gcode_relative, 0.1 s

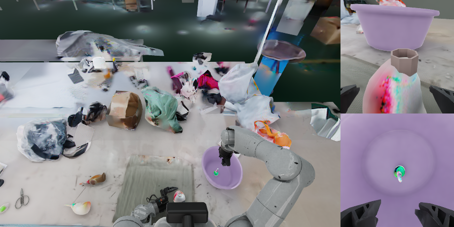R 427 -255 198, 0 0 -100, -100 -2 0, 44. L 273 -6 46, 47 -86 -22, -88 -48 1, 78. Camera -76 46 1174, 67 1 -74, 0 -100 0

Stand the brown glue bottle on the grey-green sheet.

T1 G91 G1 X0.0 Y0.0 Z0.0 A0.0 B0.0 C0.0 S43.8
T2 G91 G1 X-4.8 Y8.0 Z10.9 A0.0 B0.0 C0.0 S78.6
